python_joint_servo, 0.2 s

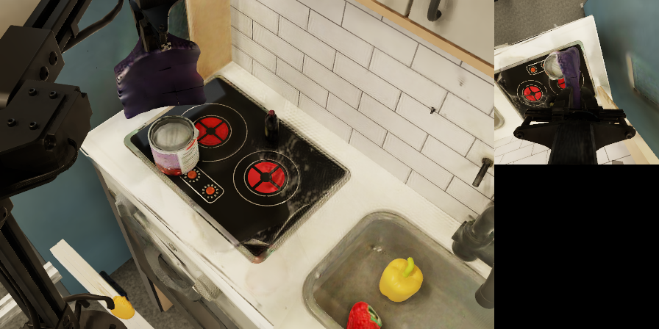R joints 33 5 -4 6 82 52, 273 194 202, 3 11 -99, 35 93 11, 9. Camera 14 -201 595, 42 39 -82, 69 -73 0
arm.servo_j([0.573, 0.079, -0.070, 0.105, 1.438, 0.906])
arm.gripper.move(0.009)

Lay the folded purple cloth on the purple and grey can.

arm.servo_j([0.588, 0.075, 0.072, 0.142, 1.260, 0.886])
arm.gripper.move(0.000)
